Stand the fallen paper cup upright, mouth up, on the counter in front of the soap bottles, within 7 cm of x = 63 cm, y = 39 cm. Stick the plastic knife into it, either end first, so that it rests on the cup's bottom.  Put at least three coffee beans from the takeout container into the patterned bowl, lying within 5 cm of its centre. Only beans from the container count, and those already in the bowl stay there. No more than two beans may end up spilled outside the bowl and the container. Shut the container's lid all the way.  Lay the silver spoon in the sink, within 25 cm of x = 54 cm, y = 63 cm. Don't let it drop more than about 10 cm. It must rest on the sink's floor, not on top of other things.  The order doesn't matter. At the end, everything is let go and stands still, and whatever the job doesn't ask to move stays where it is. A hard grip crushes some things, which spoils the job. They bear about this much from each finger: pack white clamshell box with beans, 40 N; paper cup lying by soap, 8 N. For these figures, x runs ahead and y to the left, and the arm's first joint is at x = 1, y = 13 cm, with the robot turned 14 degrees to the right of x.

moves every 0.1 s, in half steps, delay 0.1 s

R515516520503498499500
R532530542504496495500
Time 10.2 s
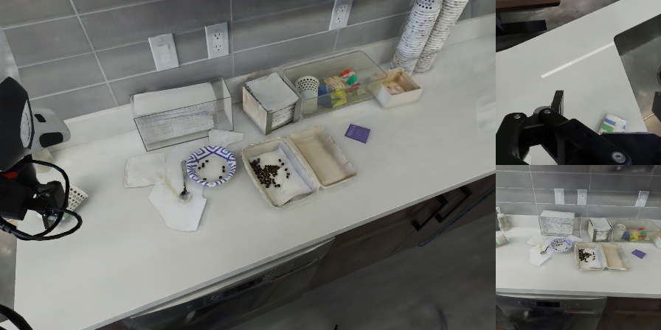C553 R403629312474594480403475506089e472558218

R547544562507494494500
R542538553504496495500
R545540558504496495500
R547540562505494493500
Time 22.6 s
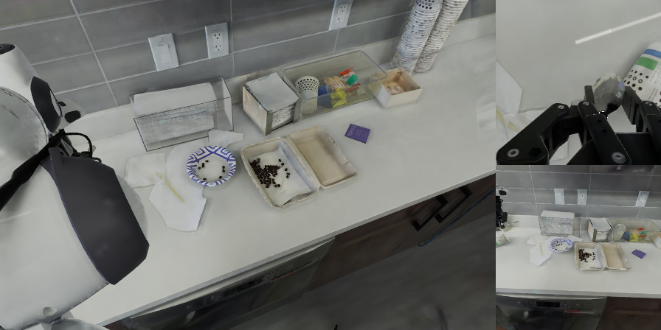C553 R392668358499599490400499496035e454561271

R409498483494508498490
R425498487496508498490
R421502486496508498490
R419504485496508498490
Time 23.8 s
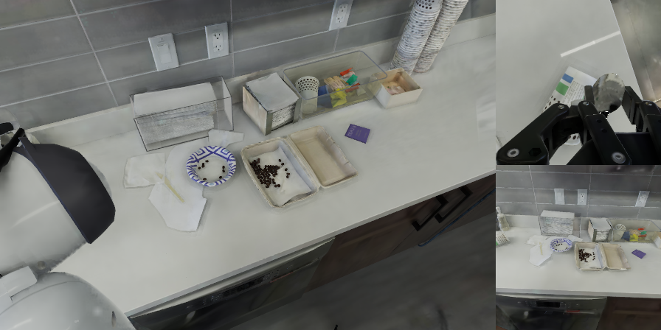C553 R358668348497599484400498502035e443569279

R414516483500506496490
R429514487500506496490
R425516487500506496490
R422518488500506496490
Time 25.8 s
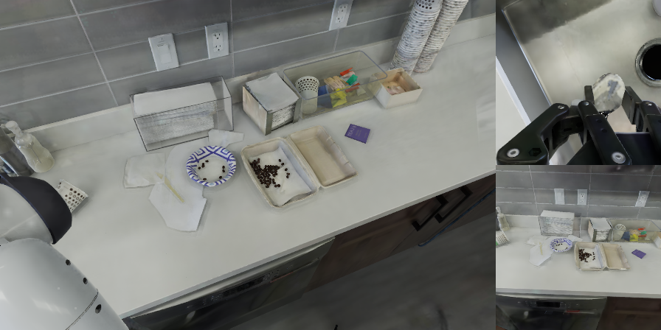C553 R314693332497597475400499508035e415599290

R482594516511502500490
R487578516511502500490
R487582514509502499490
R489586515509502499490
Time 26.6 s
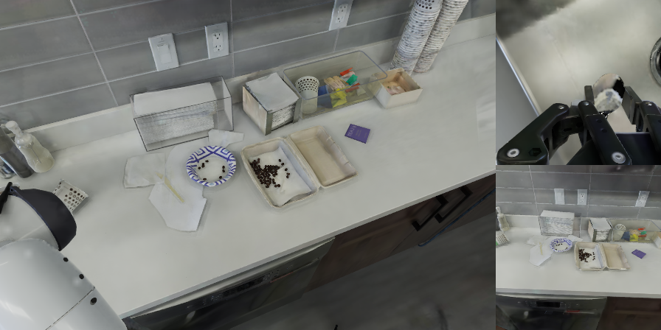C553 R312717332497597475401500510035e411611292

R491576516509498499490
R489578515511498500490
R489574515511498500490
R489566515511498500490
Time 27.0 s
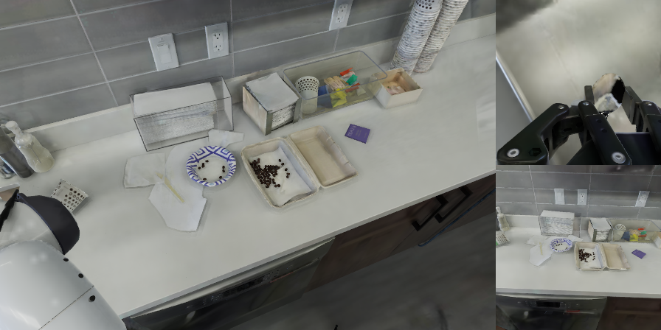C553 R312727332497597475401500511035e409617293

R489548515511496500490
R489540515511496500490
R489534515510496502490
R489530515510498502490
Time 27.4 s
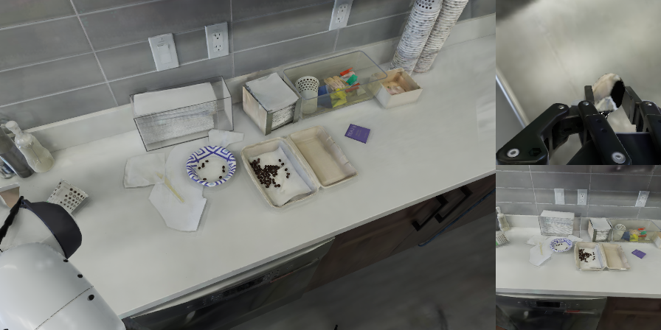C553 R312734332498597476401500511035e408621293

R492530514509498499490
R492528514509498499490
R493528512509496499490
R493528512509496499490
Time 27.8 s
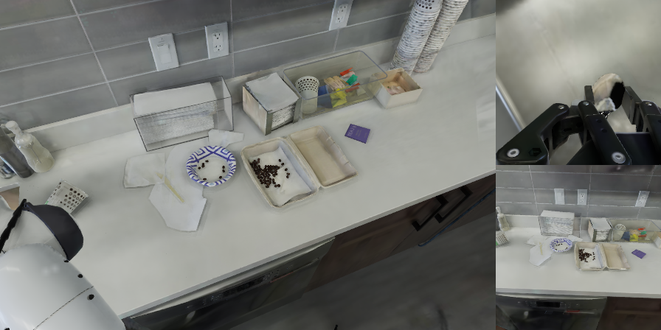C553 R312737333497597476401500511035e407624293

R493528512509496499490
R493522512509496499490
R494516513509496499490
R495512511509498499524
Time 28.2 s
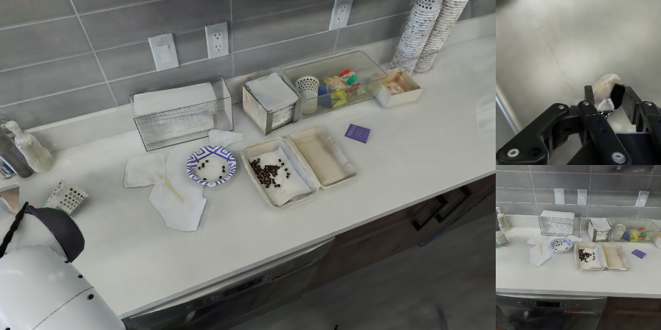C553 R312740333497597476401500511035e407626293

R495508511509498499524
R495508511509498499524
R495508511509498499517
R496508509509498499507
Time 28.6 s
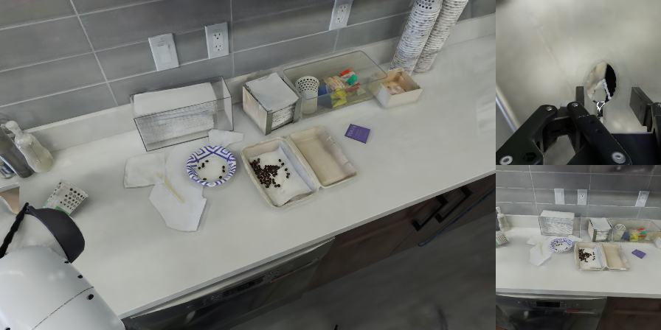C553 R312740333497597477401500510055e407627293

R498508506506498501500
R499506502
hold
hold
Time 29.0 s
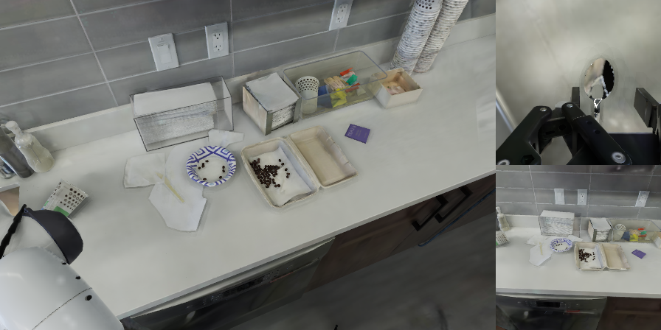C553 R311741334497598480400499509059e406627292

hold
hold
hold
hold
hold
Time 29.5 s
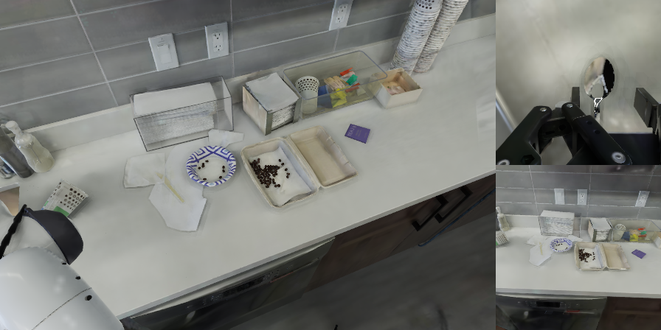C553 R311741334497598480400499509059e406627292

hold
hold
hold
hold
R501496498
R500496500
R500496500
R500496500
R501496498
R501496498
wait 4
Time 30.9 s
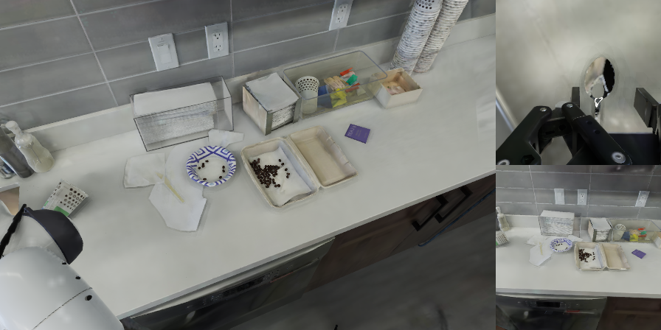C553 R311741334497598480400499509059e406626292

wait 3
R500454500
R500408500
R501366498
R506340496
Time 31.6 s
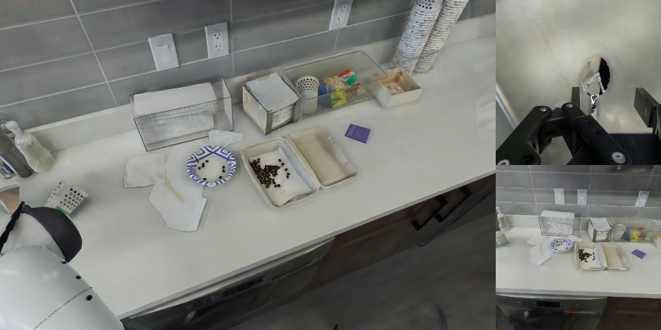C553 R310735335496598480400498509059e407623292

R512332492
R516338489
R518346488
R516352487494502498500
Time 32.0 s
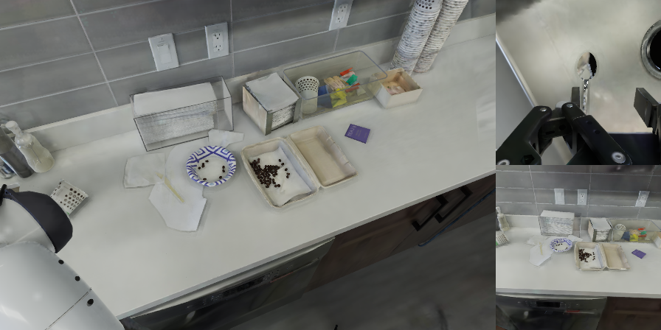C553 R310710336497598482400498509059e410609290

R529358493494502498500
R542360498494502499500
R570378510502512496507
R592394520511520496507
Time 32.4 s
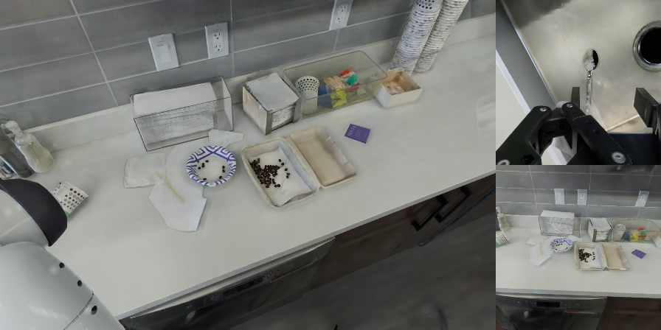C553 R314688337498599484400499509060e415597288

R603428523516524494513
R607454524518524493507
R604474525522524494506
R575488519517516496500
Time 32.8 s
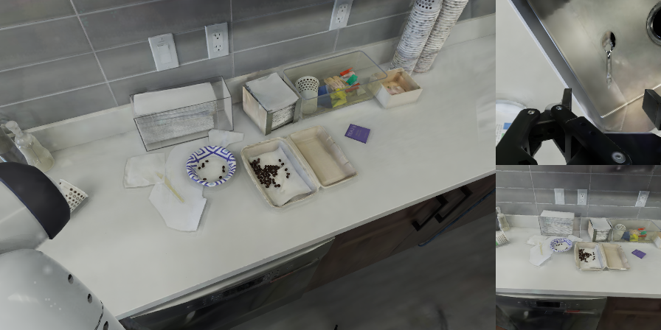C553 R327676342500600491402502520074e424583284

R572494520517514496500
R574494525517516496500
R582494533520518498500
R562492527516514498500
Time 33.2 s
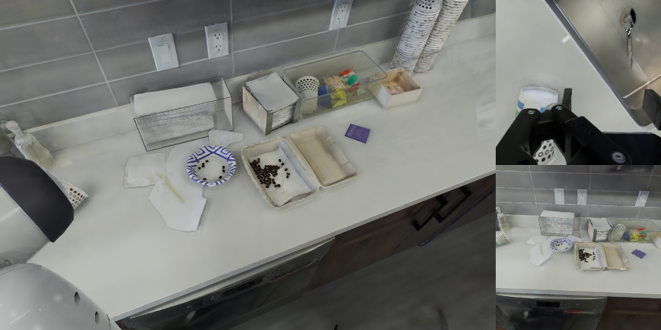C553 R339676345503600499404503529074e430575279

R564488528516514498508
R568486529518514499508
R571488533520514500506
R558488527515512500500
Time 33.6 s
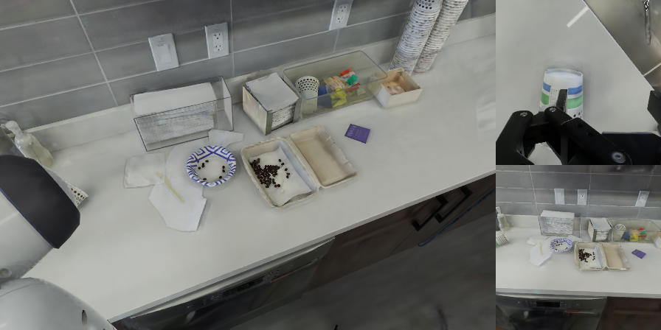C553 R350675349506600506407503536082e435570276

R551488524513510499507
R540488524513510501507
R532488522513508501505
R525490522510508502500
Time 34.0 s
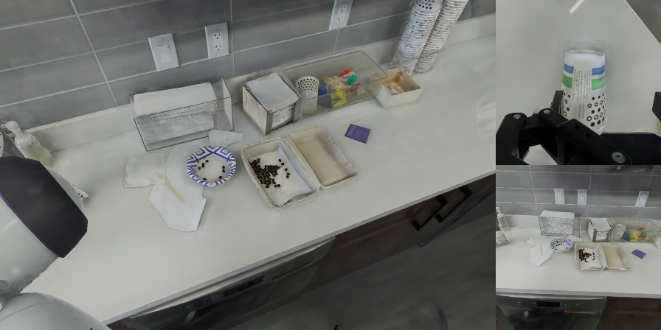C553 R360675352508599512409503542089e439567273

R520490519510506502500
R514490519508504501500
R509490519508504501500
R507490518507504503500
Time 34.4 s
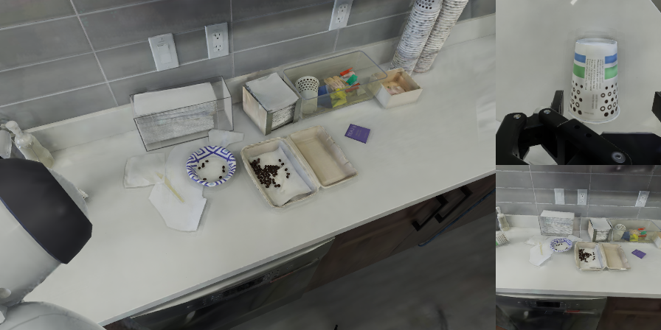C553 R365674354510598515411502545089e441565271

R507490520507504503500
R507490520507502503500
R501490518506502502500
R496490515
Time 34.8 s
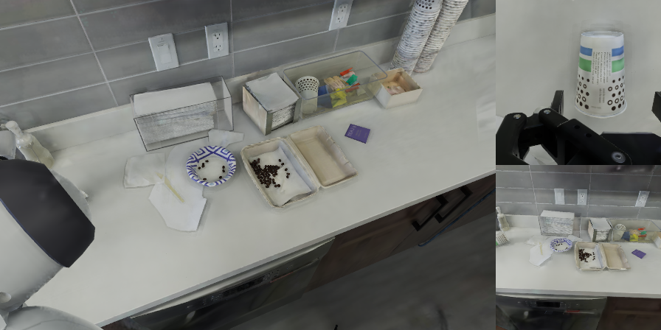C553 R368674355511598517412502547089e442564270

R489490515
R487490514
R487490514
R488492512
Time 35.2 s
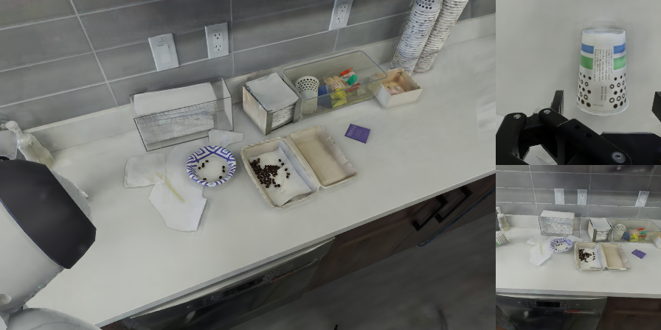C553 R368674355511598517412501547089e443564270

R489494510
R491496507
R491498505
R494500504
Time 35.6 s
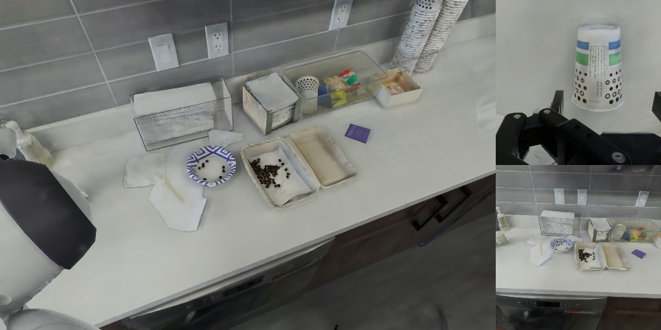C553 R367673356509598519412500547089e443564270

R497502503
R497504501
R499506502
R499506502
R499506502
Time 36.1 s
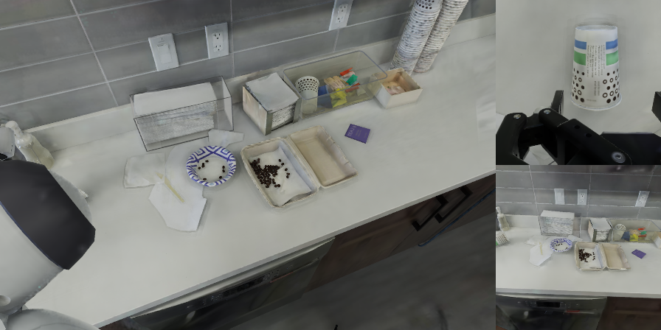C553 R367672356509598519412499547089e443564270

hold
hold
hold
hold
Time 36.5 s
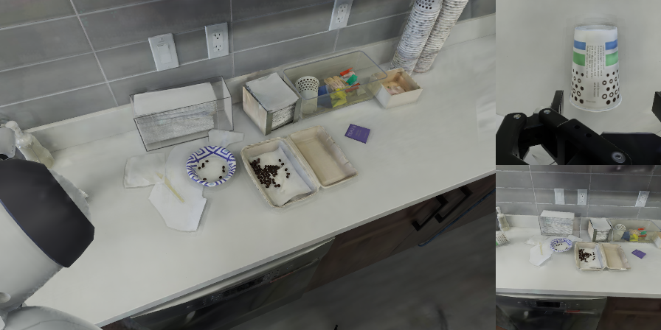C553 R367673357509598519412500547089e442565270

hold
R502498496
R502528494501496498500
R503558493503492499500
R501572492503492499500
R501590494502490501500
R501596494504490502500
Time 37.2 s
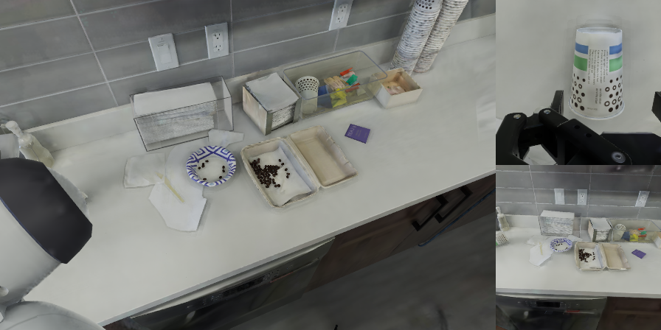C553 R367679356511598519410501544089e441566272

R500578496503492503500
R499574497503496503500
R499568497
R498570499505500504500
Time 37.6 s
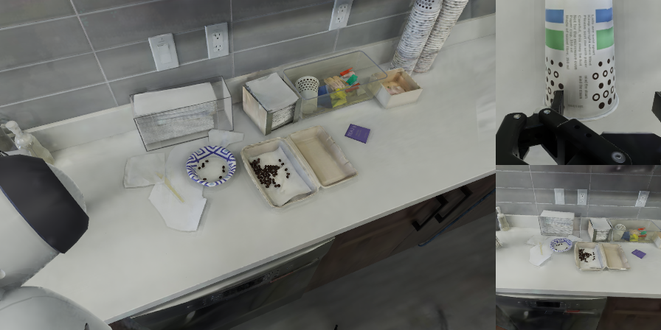C553 R367691356511597519409502541089e437569275

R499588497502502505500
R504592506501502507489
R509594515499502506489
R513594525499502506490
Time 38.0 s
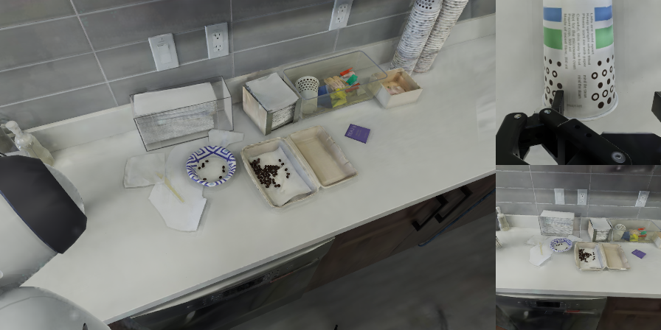C553 R367691356512597522409502540083e437569275

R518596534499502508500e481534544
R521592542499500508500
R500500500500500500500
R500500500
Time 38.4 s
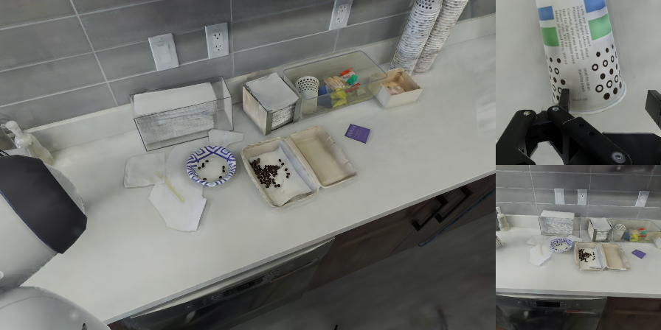C553 R368690358513597522409503541078e437569275

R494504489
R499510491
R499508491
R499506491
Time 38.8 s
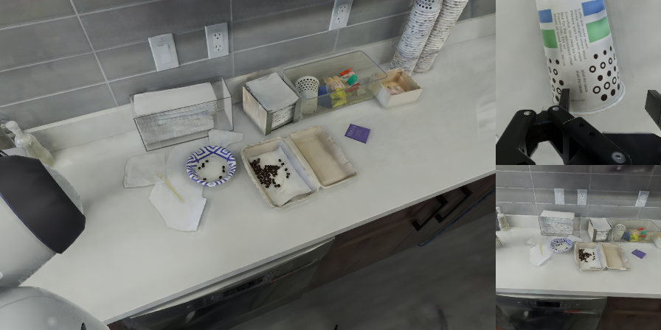C553 R367690358514597522409504541078e437569275

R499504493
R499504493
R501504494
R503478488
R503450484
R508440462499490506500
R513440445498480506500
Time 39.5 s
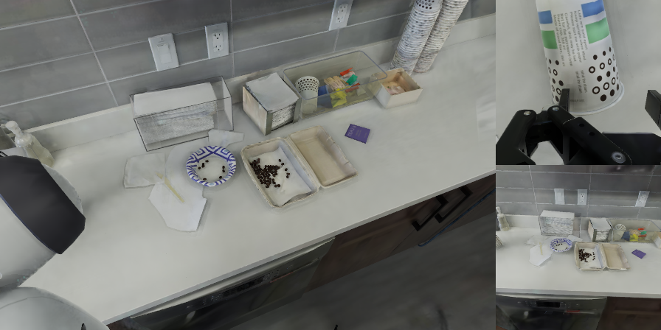C553 R367688357513597522409503540078e437568274

R520448433495476507500
R523462431493476506510
R521472437494478508510
R518480447494480508508
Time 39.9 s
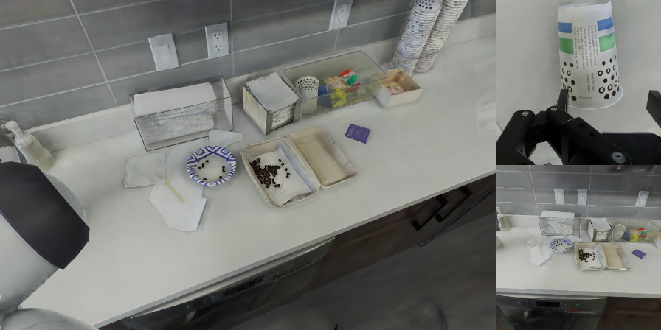C553 R368682351510597523405503531085e442564269

R516484457494484508500
R514486462494486508500
R512486468494488508500
R509486469497488507500
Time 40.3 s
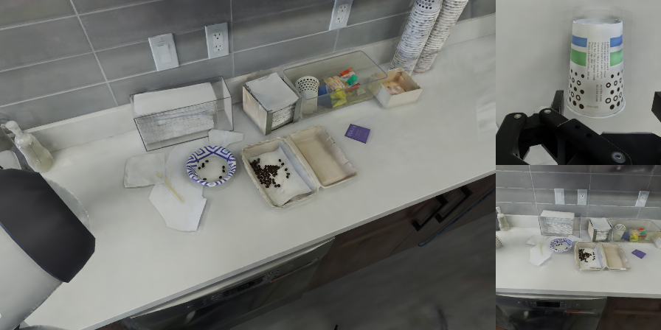C553 R369681346507597522403502524088e445562265

R509486469497488507500
R508486471497490507500
R508486477497494507500
R507488483498496506500
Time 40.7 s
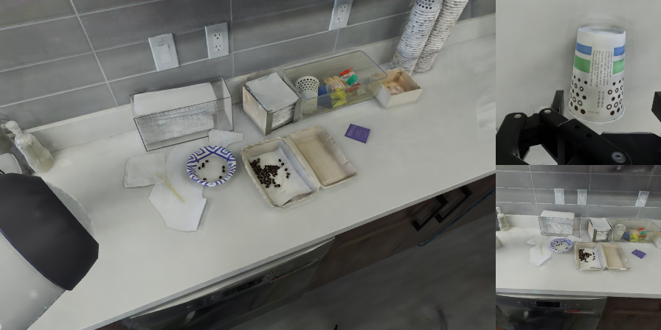C553 R370680343505597522402501519088e447561263

R507488490498498506500
R504490491498498506500
R504490491498498506500
R503490493
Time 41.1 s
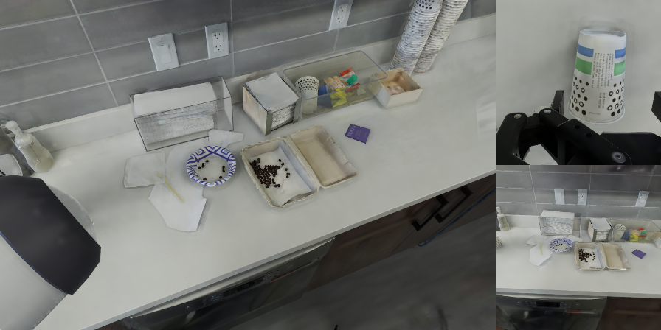C553 R370680342504598522402500519088e448560262

R503492493
R502496496
hold
hold
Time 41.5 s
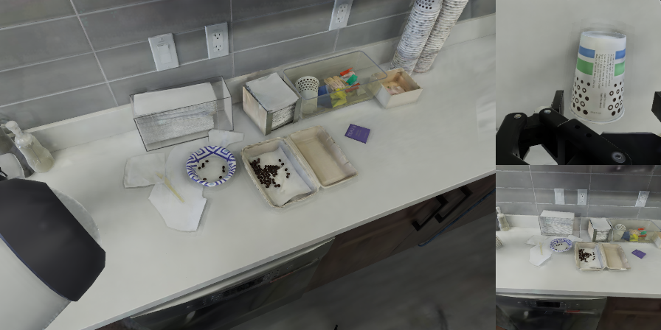C553 R371679341502598521402498518088e449559261

hold
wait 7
R495532502
R492562503501502498500
R492578503
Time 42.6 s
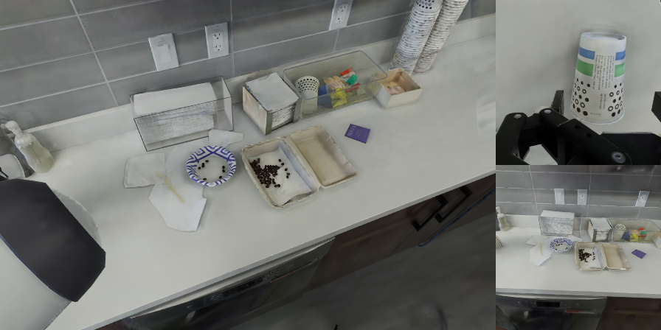C553 R371680341502598521402498518088e449560262

R493590506503504497500
R494592508505504498500
R498588510505504498500
R501584509505502498500
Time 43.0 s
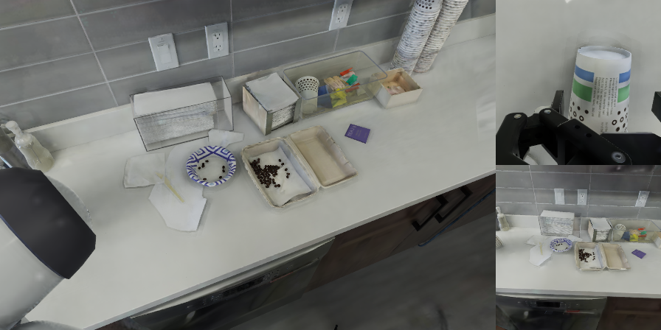C553 R369692340502598520402498519088e444563267

R504570517505502498490
R505556524505502498490
R507532534505502498492
R505512544506502496500
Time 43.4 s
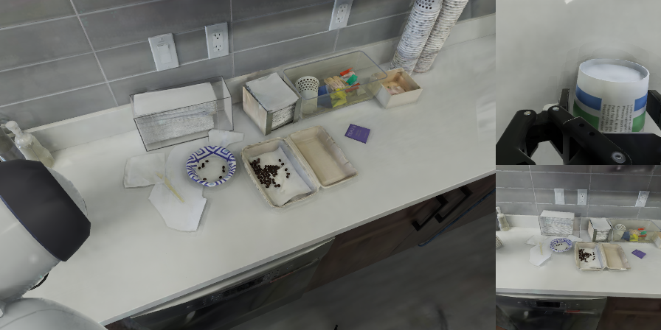C553 R370703341502598520402498519078e440566272

R506500553506500496500
R506494557506500496500
R510496559506498496500
R510498559504498495500
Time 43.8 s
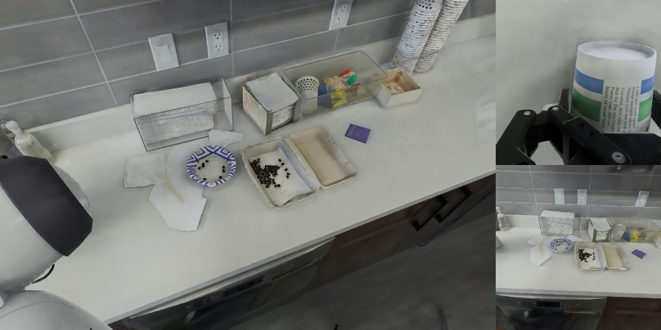C553 R371703347501598521402497520078e439568274

R510494557514498493500
R509488554522498490500
R508478551535498489500
R504470547544500488500
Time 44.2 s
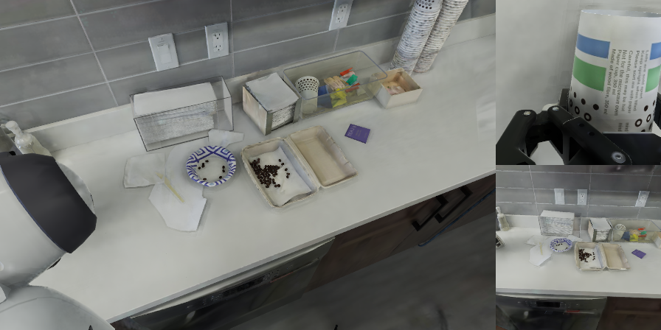C553 R373702355503596526402498519078e439568276

R501452538550502489500
R502432531555502489500
R502412525557502490500
R507394520558504488500
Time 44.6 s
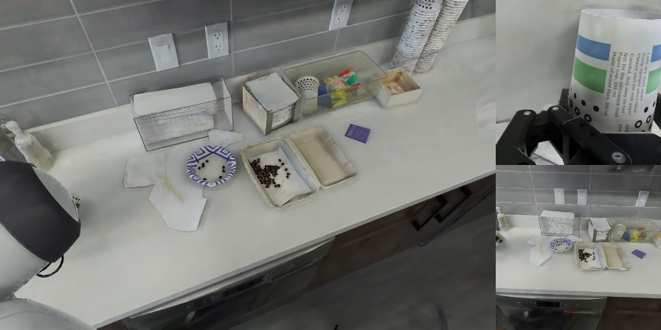C553 R373697360508587548402499518078e437568272

R510414511543504492500
R513438506528504495500
R516462503516502498500
R520476504510502498500
